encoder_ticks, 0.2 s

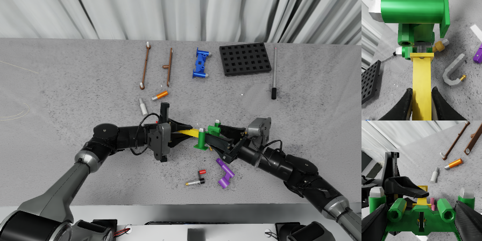R joints 23 69 -33 -64 -36 91, 261 -40 148, 54 81 -23, 55 -54 -64, 66. L joints -15 86 -45 91 -57 -19, 279 34 108, 19 -94 -29, -78 4 -62, 18. Camera 61 52 740, 37 0 -93, 2 -100 0
2307,2834,1678,1317,1644,3084,66,1877,3031,1539,3086,1397,1827,18

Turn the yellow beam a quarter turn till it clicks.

2307,2834,1678,1317,1644,3084,24,1867,3026,1537,3079,1409,1823,0
